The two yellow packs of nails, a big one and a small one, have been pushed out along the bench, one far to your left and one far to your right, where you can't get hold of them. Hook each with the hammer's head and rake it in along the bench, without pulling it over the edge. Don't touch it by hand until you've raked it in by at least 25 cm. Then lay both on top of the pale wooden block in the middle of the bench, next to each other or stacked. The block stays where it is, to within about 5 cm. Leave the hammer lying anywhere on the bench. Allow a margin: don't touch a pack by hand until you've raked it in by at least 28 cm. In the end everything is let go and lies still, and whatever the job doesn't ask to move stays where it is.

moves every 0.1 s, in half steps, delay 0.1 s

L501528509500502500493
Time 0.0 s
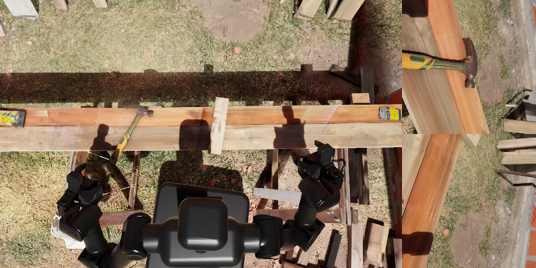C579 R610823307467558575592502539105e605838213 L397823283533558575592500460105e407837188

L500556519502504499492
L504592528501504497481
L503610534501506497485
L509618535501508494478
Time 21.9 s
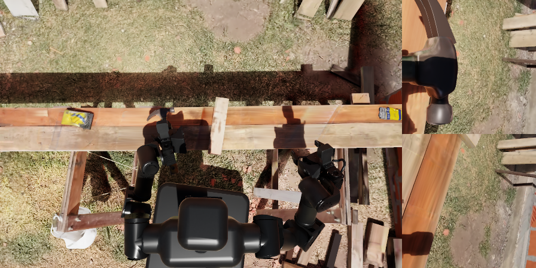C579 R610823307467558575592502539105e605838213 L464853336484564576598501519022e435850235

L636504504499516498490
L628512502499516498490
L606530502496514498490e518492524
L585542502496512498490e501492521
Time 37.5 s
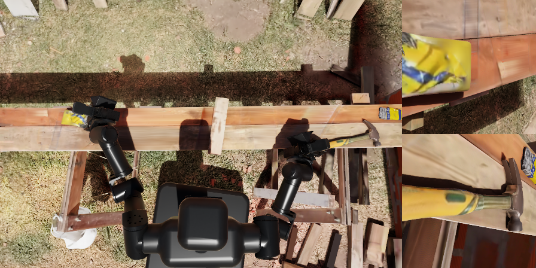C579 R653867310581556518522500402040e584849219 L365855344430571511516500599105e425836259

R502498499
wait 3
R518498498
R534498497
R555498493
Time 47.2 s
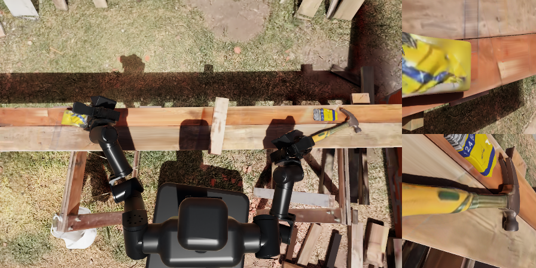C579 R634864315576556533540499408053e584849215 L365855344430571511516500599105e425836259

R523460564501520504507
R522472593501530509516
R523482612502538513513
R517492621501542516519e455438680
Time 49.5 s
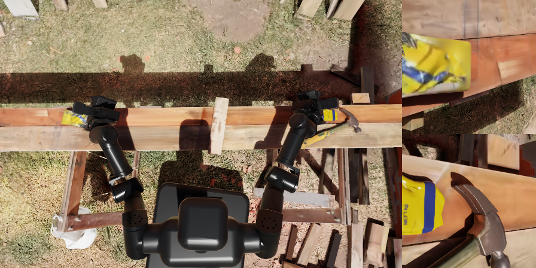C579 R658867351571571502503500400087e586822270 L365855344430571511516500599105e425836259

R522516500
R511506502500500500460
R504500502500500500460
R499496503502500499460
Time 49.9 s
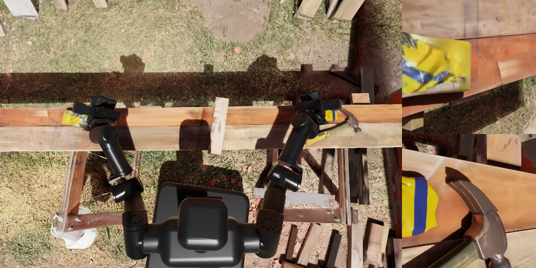C579 R661870351570571501502500400069e588819272 L365855344430571511516500599105e425836259

R499498503502500499460
R498500501499500498460
R498500501499500498460
R498500501500500500460
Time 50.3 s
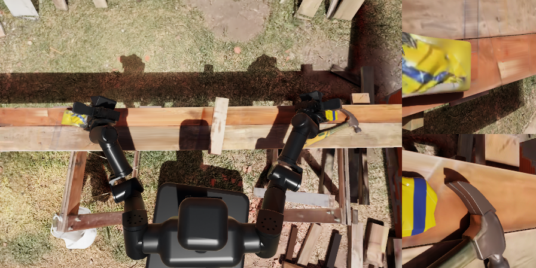C579 R662869351571571501502500400057e588819272 L365855344430571511516500599105e425836259

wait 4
R496482501501498497490
R491464501501496494490
R473444503503490486490
R457434504503486483490
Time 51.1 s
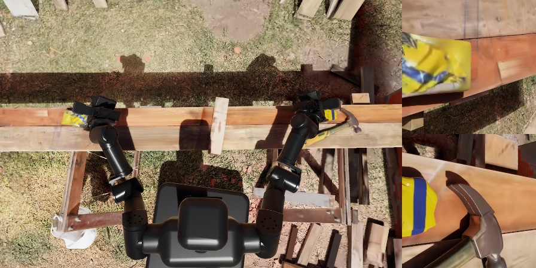C579 R659866351572569503504500400057e586823269 L365855344430571511516500599105e425836259

R422444508503476483490
R402450507503470483490
R382466505503464486490
R375476505502462492490
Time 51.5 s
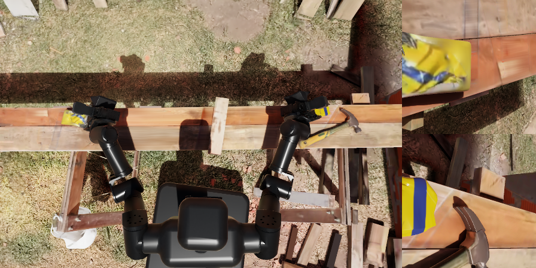C579 R643856353577562517522500402057e581833261 L365855344430571511516500599105e425836259

R369488504501460494490
R365490505501460497490
R362494504500458500490e464530464
R363492506500458500490
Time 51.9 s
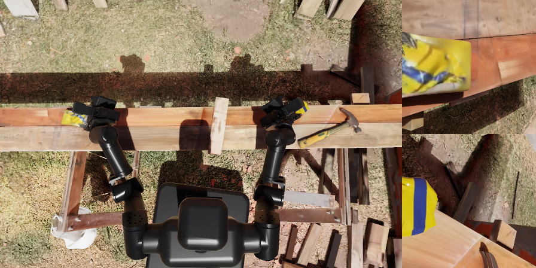C579 R616854354570560538549499413057e574842252 L365855344430571511516500599105e425836259

R363492506503460501490
R361492507502458499490
R358494506500458500490
R360492508500458500490
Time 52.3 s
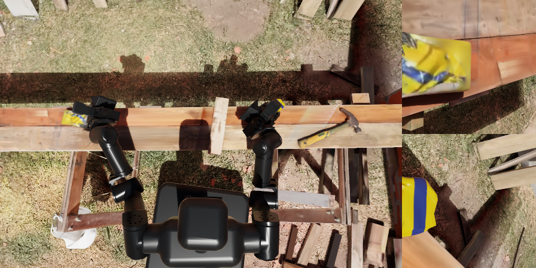C579 R588854355555561557572499431057e569845247 L365855344430571511516500599105e425836259

R360492508501458502490e501500497
R358492506501458502490e505498504
R367494505499460498490
R368494507497462499490
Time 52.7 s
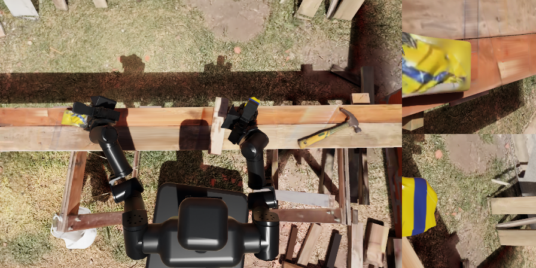C579 R559854356536563569589500455057e567846247 L365855344430571511516500599105e425836259

R377496509497464502490
R384502509493466504490e498482537
R414512508489474502490e507480536
R439518509490482499490
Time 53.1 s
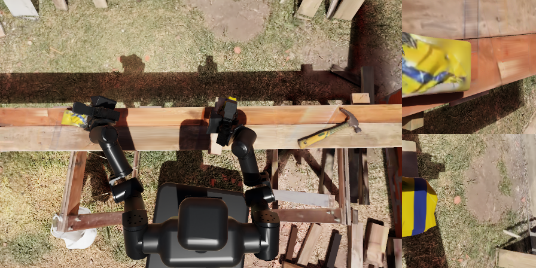C579 R535856357516567572598501478057e565844251 L365855344430571511516500599105e425836259

R469522508493490500490
R482524505496494501490e520490513
R498518504e533490510
R505512504
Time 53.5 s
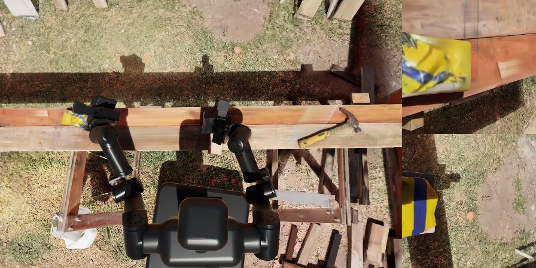C579 R528862357510571570599500485057e566842254 L365855344430571511516500599105e425836259

R503502505
R502498503
R502498503
R504498502
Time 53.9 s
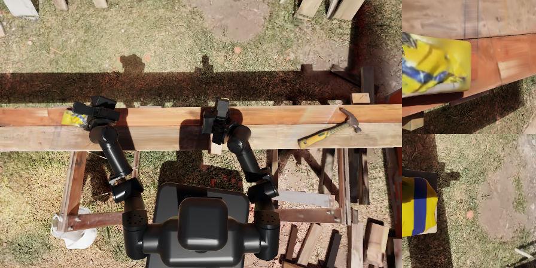C579 R528863357511571570599500485056e568841255 L365855344430571511516500599105e425836259

R504498502
R504498502
R504498502
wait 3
R501498502500500500532
R500498500500500500532
R498500501501500502528
R499504498498500501511
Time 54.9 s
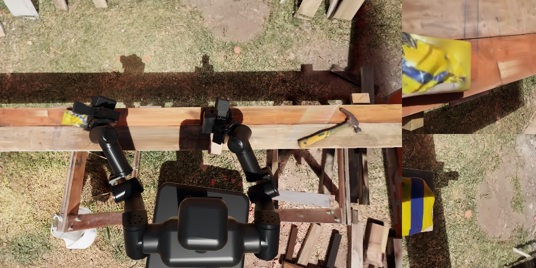C579 R528862358511570570599500485081e569841255 L365855344430571511516500599105e425836259

R499506496
R501504497
hold
hold
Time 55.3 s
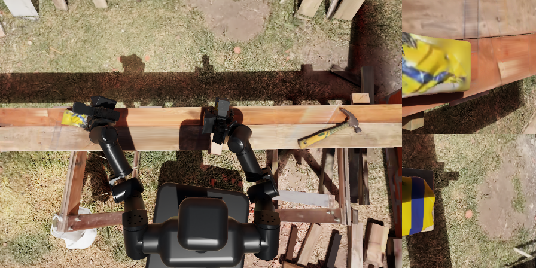C579 R528862358511571570599500485087e569841255 L365855344430571511516500599105e425836259

R498482494504500499500
R498460489511500498500
R505438485516500499500
R515432479518500498500e537498490
R542440470513498498500e558498483
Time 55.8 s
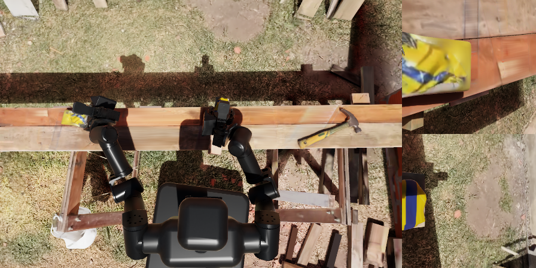C579 R529854356511565575599500485087e571842253 L365855344430571511516500599105e425836259

R564450466509498496500
R596466461505500497500
R614476455
R629484452502498499500
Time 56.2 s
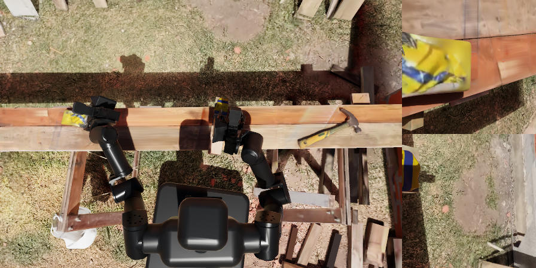C579 R542845348510561578599501487087e584841247 L365855344430571511516500599105e425836259

R629484452
R631486452e577482428
R629484452499500498500e569478426
R629486449
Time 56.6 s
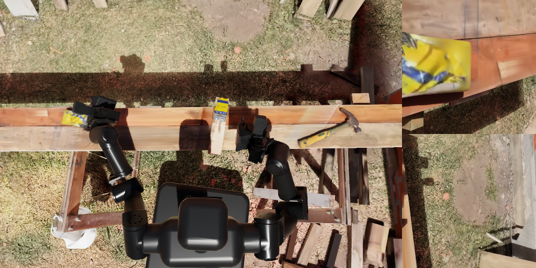C579 R566842339508561579599501489087e601838234 L365855344430571511516500599105e425836259

R633484451501500497500
R626486451
R624486452498500497500
R602490459
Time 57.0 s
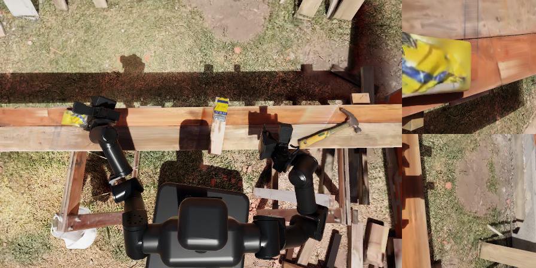C579 R590839330506561579600501491087e612832219 L365855344430571511516500599105e425836259

R588490466
R547496481
R522498493
hold
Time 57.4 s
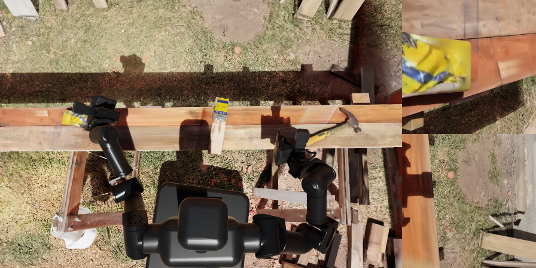C579 R603837325507561579600500491087e616828211 L365855344430571511516500599105e425836259

hold
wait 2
L488508500499498498500
L474514500498498494500
L462522501500498493500
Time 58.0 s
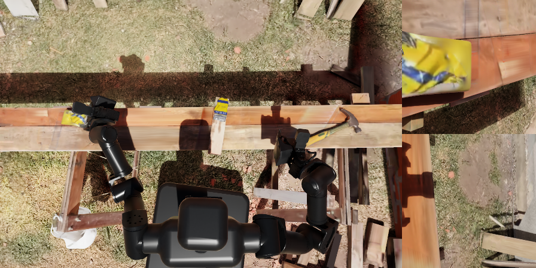C579 R603837325507562579600500491087e616828211 L364856344431571511515500599105e425835260

L458528501500498493500
L461536502498498494500e494486513
L463536502e497488514
L472538504
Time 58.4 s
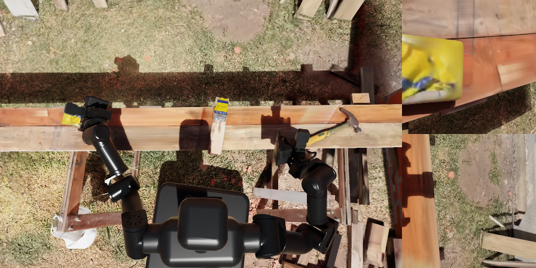C579 R603837325507562579600500491087e616828211 L355862344433574510514500599105e422833261

L475538502
L476528499
L482522502
L491512501500500500460
